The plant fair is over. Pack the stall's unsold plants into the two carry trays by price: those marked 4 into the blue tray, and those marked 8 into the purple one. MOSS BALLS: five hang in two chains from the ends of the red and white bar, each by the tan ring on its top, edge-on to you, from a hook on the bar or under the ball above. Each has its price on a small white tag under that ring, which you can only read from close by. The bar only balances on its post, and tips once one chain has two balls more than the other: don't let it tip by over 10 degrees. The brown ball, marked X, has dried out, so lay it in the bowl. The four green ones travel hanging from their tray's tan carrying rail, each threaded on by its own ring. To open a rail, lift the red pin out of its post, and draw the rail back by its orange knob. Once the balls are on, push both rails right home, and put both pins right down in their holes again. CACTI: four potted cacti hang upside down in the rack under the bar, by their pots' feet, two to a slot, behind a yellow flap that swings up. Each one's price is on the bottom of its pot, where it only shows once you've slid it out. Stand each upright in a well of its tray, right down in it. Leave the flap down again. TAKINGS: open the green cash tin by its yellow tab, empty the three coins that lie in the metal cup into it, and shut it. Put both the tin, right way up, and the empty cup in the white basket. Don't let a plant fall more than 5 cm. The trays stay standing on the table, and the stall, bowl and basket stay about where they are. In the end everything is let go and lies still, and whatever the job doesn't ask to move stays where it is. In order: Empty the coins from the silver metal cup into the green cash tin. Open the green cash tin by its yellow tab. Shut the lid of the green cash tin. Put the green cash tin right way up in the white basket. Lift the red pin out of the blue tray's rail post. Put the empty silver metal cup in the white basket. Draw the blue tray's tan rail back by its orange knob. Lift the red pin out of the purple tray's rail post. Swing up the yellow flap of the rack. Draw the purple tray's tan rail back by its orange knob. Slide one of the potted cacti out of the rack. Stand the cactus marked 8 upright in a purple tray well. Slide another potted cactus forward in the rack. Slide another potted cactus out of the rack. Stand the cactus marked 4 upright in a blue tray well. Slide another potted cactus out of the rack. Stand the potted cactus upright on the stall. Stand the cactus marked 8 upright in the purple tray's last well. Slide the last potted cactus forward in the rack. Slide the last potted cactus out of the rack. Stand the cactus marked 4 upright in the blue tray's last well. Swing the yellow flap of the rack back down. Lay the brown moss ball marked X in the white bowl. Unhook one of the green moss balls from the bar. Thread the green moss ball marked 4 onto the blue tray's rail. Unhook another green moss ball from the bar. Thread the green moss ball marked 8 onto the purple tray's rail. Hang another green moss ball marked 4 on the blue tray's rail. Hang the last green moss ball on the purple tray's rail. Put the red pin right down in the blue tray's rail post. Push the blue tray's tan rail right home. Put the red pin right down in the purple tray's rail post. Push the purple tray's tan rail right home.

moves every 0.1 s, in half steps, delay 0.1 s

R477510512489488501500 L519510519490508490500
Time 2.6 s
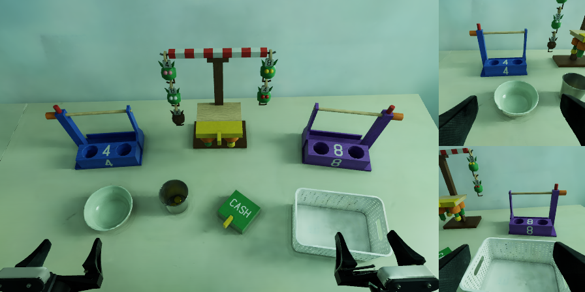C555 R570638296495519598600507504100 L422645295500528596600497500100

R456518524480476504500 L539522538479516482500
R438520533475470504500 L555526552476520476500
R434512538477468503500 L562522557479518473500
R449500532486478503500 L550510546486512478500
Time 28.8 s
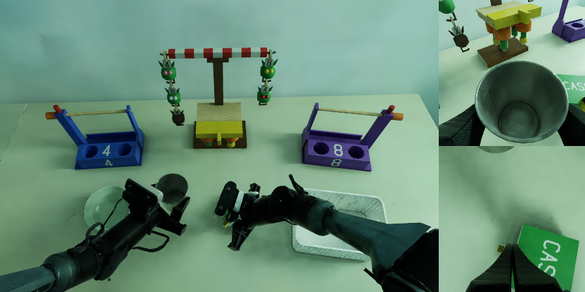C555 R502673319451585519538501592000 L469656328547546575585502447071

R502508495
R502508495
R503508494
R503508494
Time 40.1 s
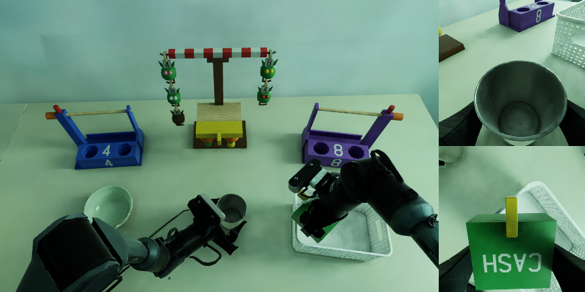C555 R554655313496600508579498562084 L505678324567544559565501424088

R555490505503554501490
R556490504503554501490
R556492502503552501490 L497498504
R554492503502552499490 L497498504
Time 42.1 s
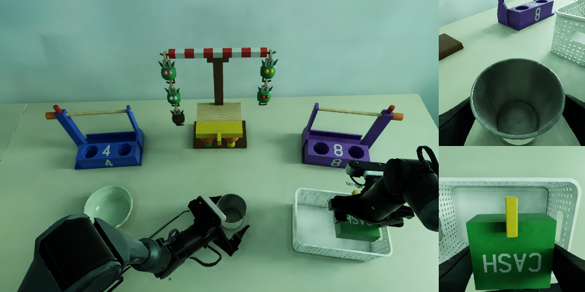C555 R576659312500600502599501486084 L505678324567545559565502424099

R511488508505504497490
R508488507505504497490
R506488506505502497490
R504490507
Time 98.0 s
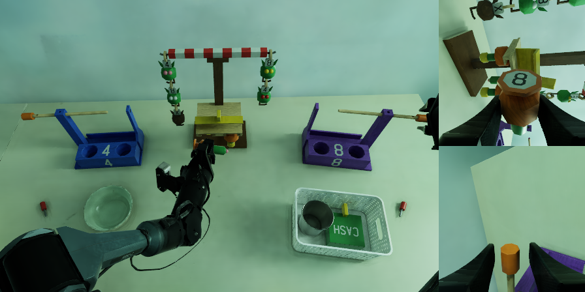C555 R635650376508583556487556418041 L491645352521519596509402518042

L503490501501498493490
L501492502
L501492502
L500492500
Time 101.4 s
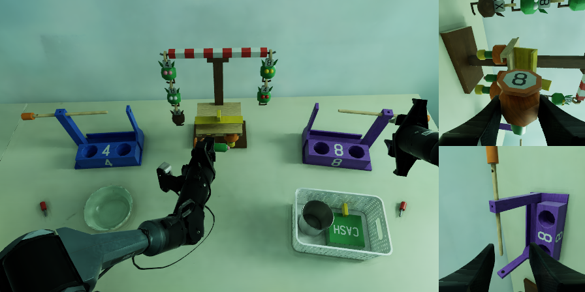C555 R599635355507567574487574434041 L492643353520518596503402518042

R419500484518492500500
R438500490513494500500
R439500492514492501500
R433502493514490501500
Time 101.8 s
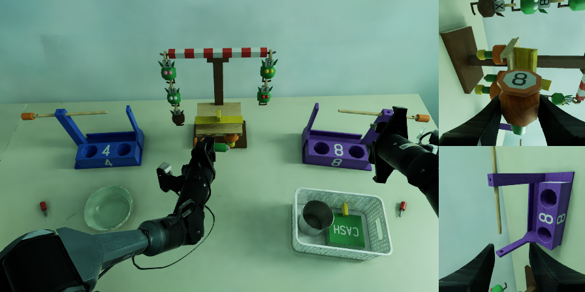C555 R587635352504561579489579440041 L492643353520518596503402518042

R420504490516488500500
R438504494512490501500
R438502494512490501500
R432502491514488501500
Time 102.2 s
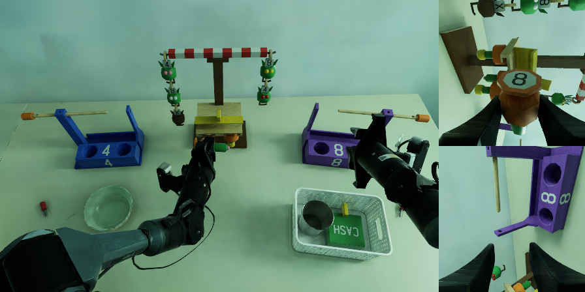C555 R576636351499555584491583446041 L492643353520518596503402518042

R417504490517484502500
R439504492513488502500
R437504493513488502500
R430502492513484500500
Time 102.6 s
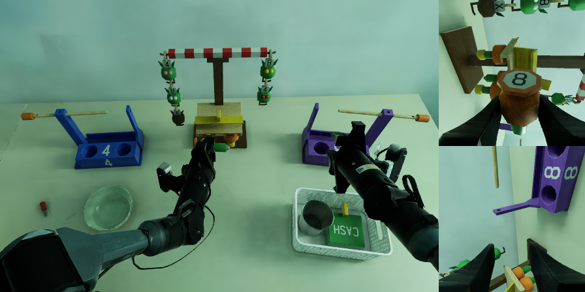C555 R564637349492548587492587451041 L492643353520518596503402518042

R417504490514482501500
R437504493510488502500
R437504493511488503500
R428508493511486503500
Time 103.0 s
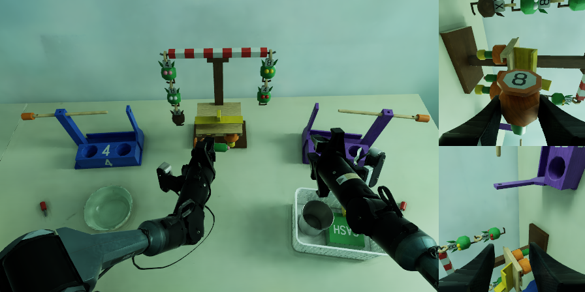C555 R552637347484541590495590457041 L492643353520518596503402518042

R417514490511484503500
R435516494507488501500
R437516493507488501500
R430516492508488502500
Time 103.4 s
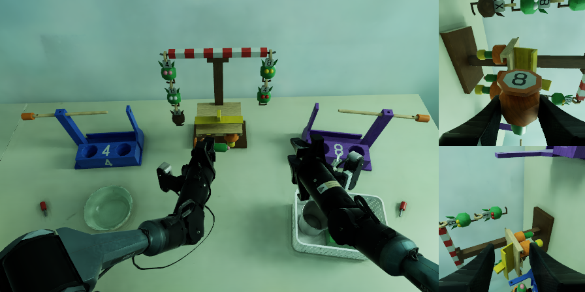C555 R540637345476535591496593463041 L492643353520518596503402518042

R417518490510486502500
R437518493507490501500
R437518493508490502500
R428518493508488502500
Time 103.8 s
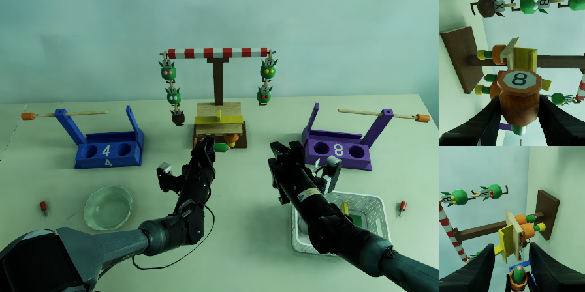C555 R529638343469529590496595469041 L492643353520518596503402518042

R420516490509486504500
R435514494508490502500
R444508496508492502500
R449506498508494502500
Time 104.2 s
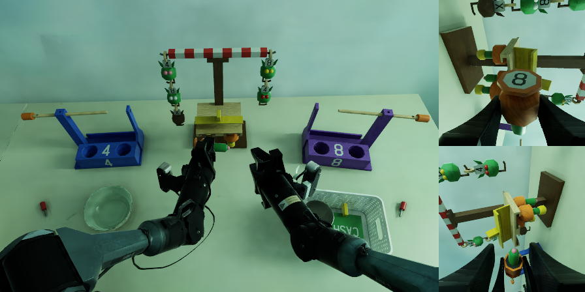C555 R518640341462524589496596473041 L492643353520518596503402518042

R452506499508494502500
R459506499506496503500
R464504501505496502500
R471504502504496503500
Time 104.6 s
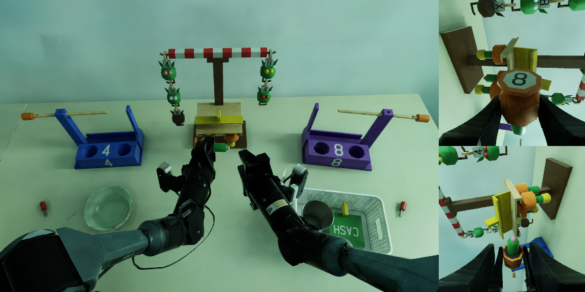C555 R511641340459520589495597476041 L492643353520518596503402518042

R474506502
R476506502503498501500
R473506501504496500500
R476506502
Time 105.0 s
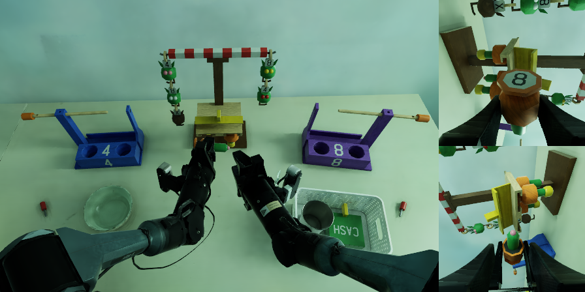C555 R508641340457518589494597478041 L492643353520518596503402518042

R480506501
R486506503
R490506503
R493506504
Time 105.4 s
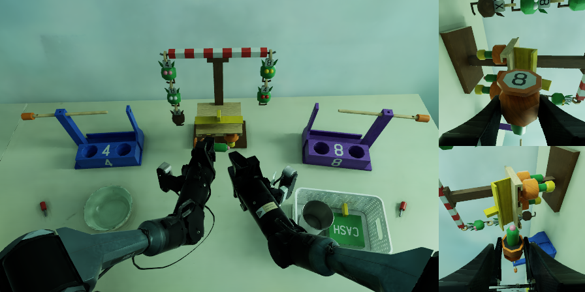C555 R506641340457517589494598479041 L492643353520518596503402518042

R493504504
R493506504
R495504503
R496502502
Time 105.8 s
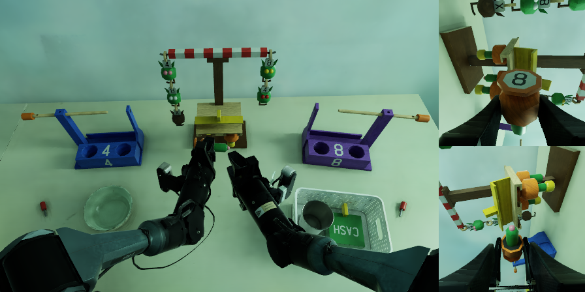C555 R505642340457517589494598479041 L492643353520518596503402518042

hold
hold
hold
hold
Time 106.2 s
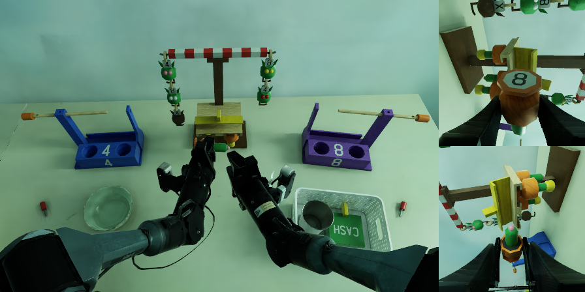C555 R505642340457517589495598479041 L492643353520518596503402518042

R490502519
R482504534
R478506539502500499500
R487508527
R490508524
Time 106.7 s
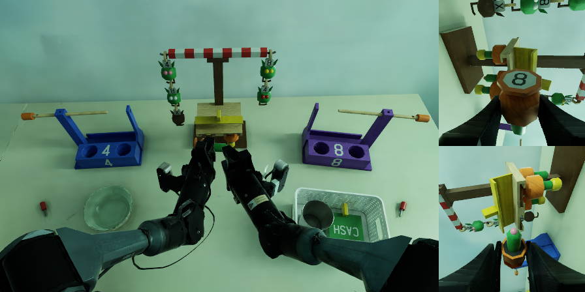C555 R502642345457515589494598480041 L492643353520518596503402518042

R492506523
R492506523
R492508520
R494510519
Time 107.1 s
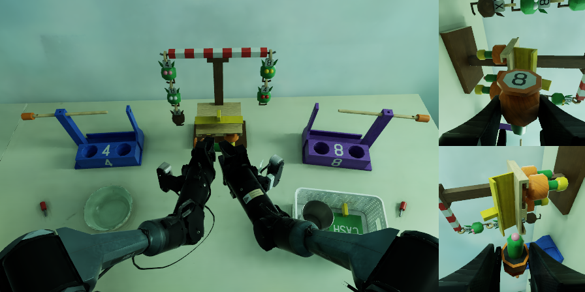C555 R500642348457514589494598481041 L492643353520518596503402518042

R493510517
R495510516
R496508514
R498508510
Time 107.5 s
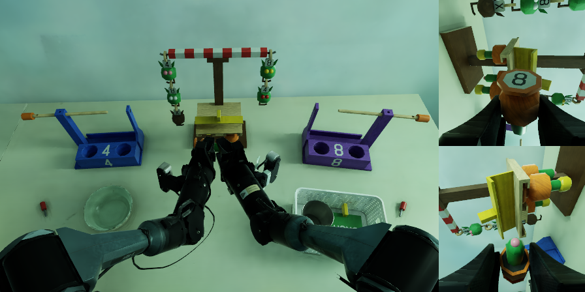C555 R499643351457514589494598481041 L492643353520518596503402518042

R500506504
R501506502
R501506502
R501506502
R501506502
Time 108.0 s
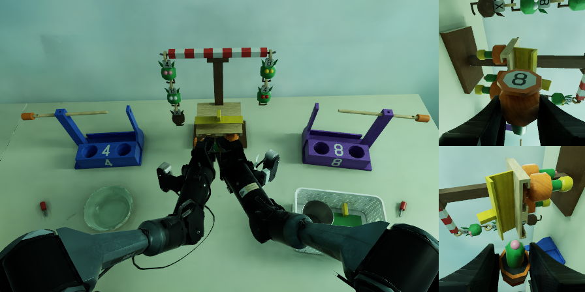C555 R498643352457515589494598481041 L492643353520518596503402518042

R501506502499500498470
R501502502500500500470
R501500502500500500484
R501500502500500500491
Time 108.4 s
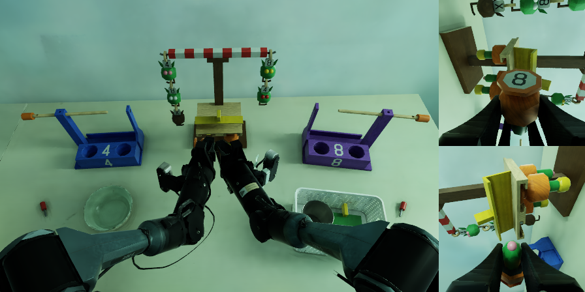C555 R498644352457516589495598480021 L492643353520518596503402518042

R503500501500500500491
R502500499500500500491
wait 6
L500502500500500500523
L500500500500500500523
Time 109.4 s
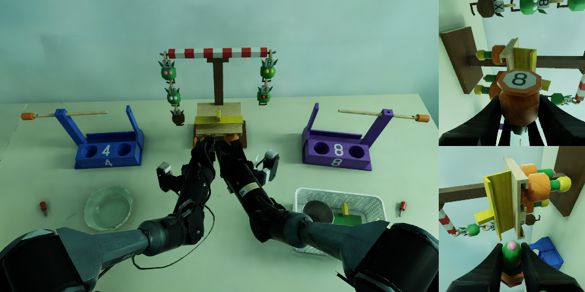C555 R498643352457516589495598480021 L492643353520518596503402518046

L500500500500500500514
hold
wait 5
L496498480
L491496462
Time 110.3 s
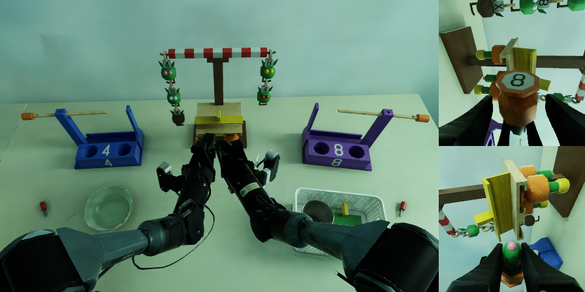C555 R499644352457516589495598480021 L492643353520518596503402518064

L491496453
L491500466
L489502472
L489504474
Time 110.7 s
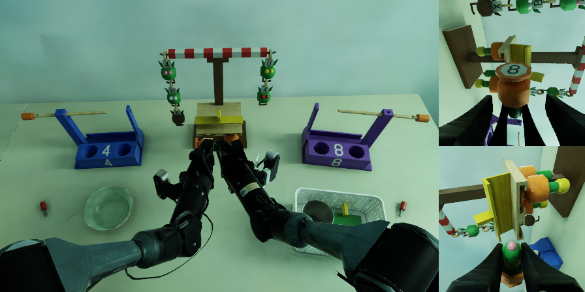C555 R499644352457516589495598480021 L491641347521517596503401517064

L489504474
L490504476
L490504478
L490506478
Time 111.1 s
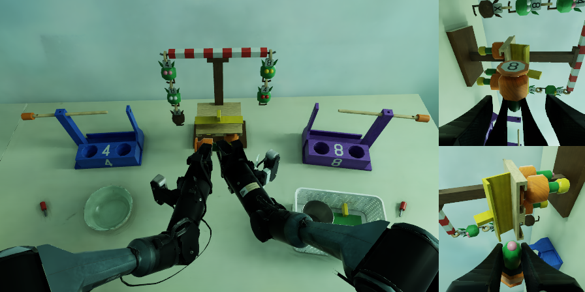C555 R499644352457516589495598480021 L490640343521517596503401516064

L491506480
L492506481
L493506488
L494508492
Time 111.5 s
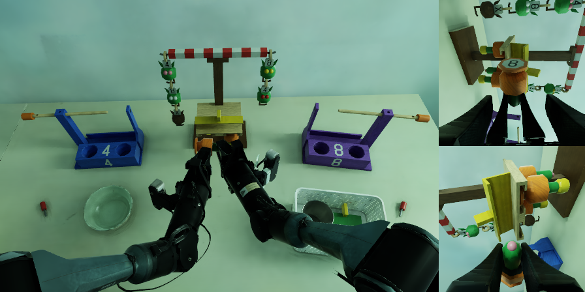C555 R499644352457516589495598480021 L490640340521517596503401516064

L493508495
L493508495
L494508497
L494508497
L496506497
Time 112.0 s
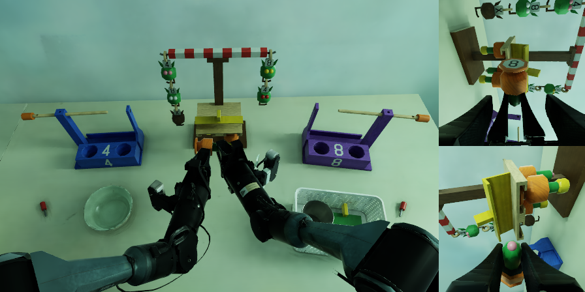C555 R499644352457516589495598480021 L490640340521517596503401517064

L496504497
hold
hold
hold
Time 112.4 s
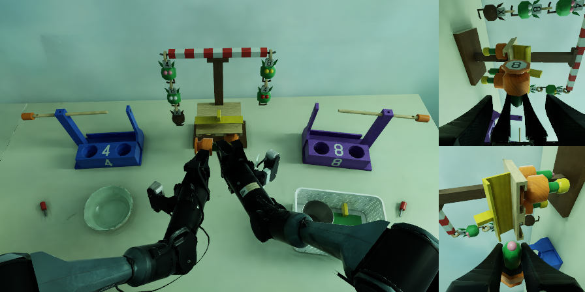C555 R499644352457516589495598480021 L489641340520518596504402517064

hold
R529502507501502486490 L498510508502502512500
R559506514501504472490 L495518516503504528500
R558506512501502472490 L495518516504504529500
R567506514501502468490 L495528521505504536500
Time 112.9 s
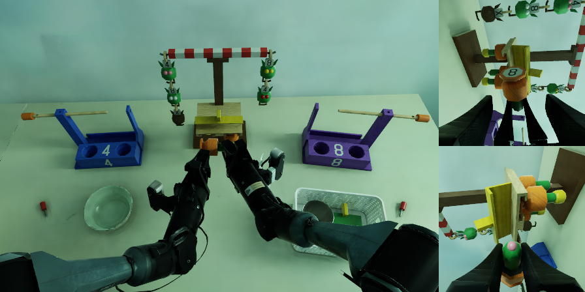C555 R504644353459519589503598481021 L489641340520518596510402516064

R573506513501502463490 L494532523507506539500
R563506512501502468490 L495528521506506533500
R567508514500502466490 L496528522505506536500
R574508515499502464490 L494532523506506537500
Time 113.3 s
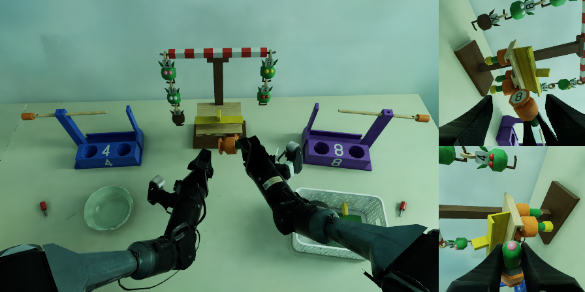C555 R515645355464525590520596481021 L488644343520518596528405512064

R565508511499500469490 L495530521504506534500
R567508512498500467490 L494528523505506536500
R575508512498500462490 L495528525507506539500
R566506513496502468490 L496526522506506533500
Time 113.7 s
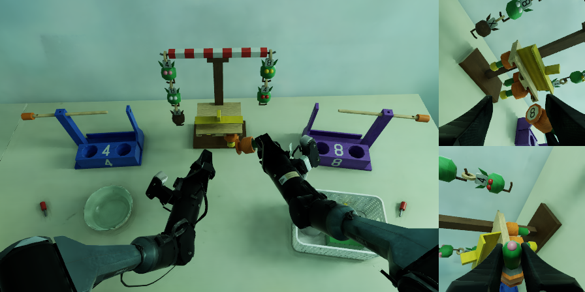C555 R526646357470531590537591481021 L486648345519519596546412508064

R570506512496502466490 L495526525506506533500
R576508514496500463490 L497524529508506536500
R566506513496500468490 L498522526506506533500
R570504512496500468490 L499522528506506533500
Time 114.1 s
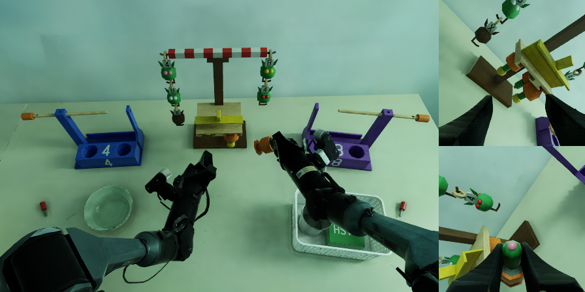C555 R538647359477538589553582478021 L485652348519520596562422504064

R576504514496500463490 L499522532507508535500
R567500514496500468490 L500520530507508530500
R570498517496498468490 L500520530508508532478
R576498519495498464490 L501522531510508536478
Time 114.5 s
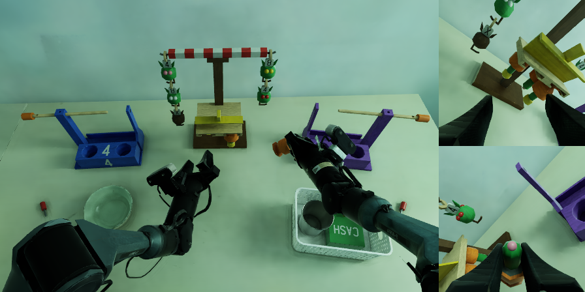C555 R549649360485545588567570476021 L484656352519520596575434499058

R568496516495498469490 L500520530510506531490
R570498517494498467490 L502520533510506531500
R577498518493498465490 L501520536510508536500
R568498516495498469490 L502516533509508529500
